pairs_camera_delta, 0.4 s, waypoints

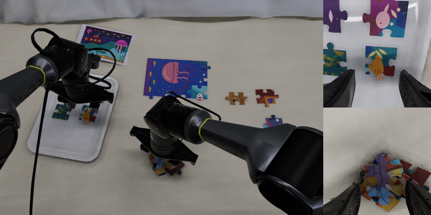R 4 118 751, -1 47 88, 89 40 -20, 48. L -204 -7 792, -8 44 89, 98 19 0, 52. Camera 754, 0 -47 -88

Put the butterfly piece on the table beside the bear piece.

R: position x=+2 y=+5 z=+11 rotation rx=-0.6 ry=+0.6 rz=-1.5 grip=-1 | L: position x=+0 y=+1 z=+0 rotation rx=-0.1 ry=+0.0 rz=+0.0 grip=-1
